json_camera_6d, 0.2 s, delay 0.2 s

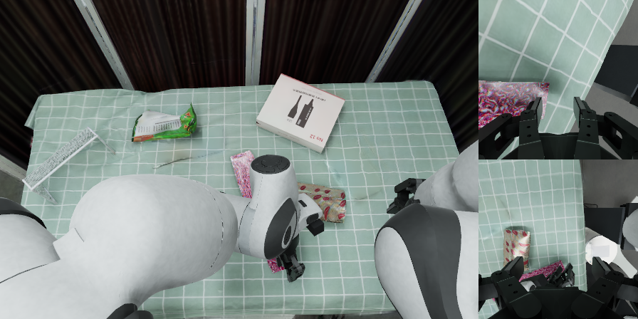R 263 131 572, -1 43 90, -8 90 -43, 85. L 111 255 808, 17 76 63, 44 51 -74, 40. Camera 878, -1 -39 -92
{"right": {"position": [0.263, 0.131, 0.572], "rotation": [0.997, 0.070, -0.028, -0.075, 0.898, -0.434], "gripper": 0.085}, "left": {"position": [0.111, 0.255, 0.808], "rotation": [0.883, -0.400, 0.244, 0.437, 0.512, -0.739], "gripper": 0.040}}

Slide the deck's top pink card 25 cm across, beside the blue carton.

{"right": {"position": [0.263, 0.131, 0.572], "rotation": [0.997, 0.070, -0.028, -0.075, 0.898, -0.434], "gripper": 0.085}, "left": {"position": [0.102, 0.260, 0.819], "rotation": [0.895, -0.381, 0.232, 0.416, 0.528, -0.740], "gripper": 0.040}}
